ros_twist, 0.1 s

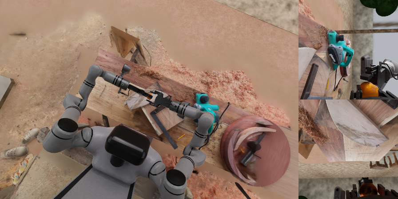R 292 -7 245, 0 91 -42, -100 0 1, 50. L 290 4 247, 0 -98 -21, 0 -21 98, 34. Camera 213 -33 1004, 8 4 -100, 42 -91 0

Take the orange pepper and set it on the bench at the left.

right_twist: {linear: {x: 0.000, y: 0.000, z: 0.000}, angular: {x: 0.00, y: 0.00, z: 0.00}}
right_gripper: {position: 0.055}
left_twist: {linear: {x: 0.000, y: 0.000, z: 0.000}, angular: {x: 0.00, y: 0.00, z: 0.00}}
left_gripper: {position: 0.000}
